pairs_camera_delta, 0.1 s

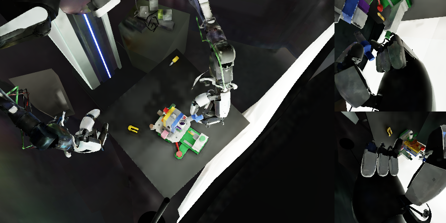R -249 31 1099, 72 -62 32, -30 -68 -67, 55, tips 35 114 71, 39 35 78, 22 74 5, 36 74 -9, 47 74 -25. L 101 15 1075, -76 65 -9, 55 70 45, 16, tips 43 -93 74, 42 -47 76, 28 -73 16, 41 -70 3, 56 -67 -11. Camera 1244, 0 -27 -96

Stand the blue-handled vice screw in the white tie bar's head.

R: position x=+0 y=+0 z=+0 grip=+5 thumb thumb_x=+0 thumb_y=-1 thumb_z=+0 index index_x=+0 index_y=+1 index_z=+0 | L: position x=-12 y=+1 z=-14 rotation rx=-2.1 ry=+14.4 rz=+4.8 grip=-16 thumb thumb_x=+0 thumb_y=+0 thumb_z=+0 index index_x=+0 index_y=+0 index_z=+0
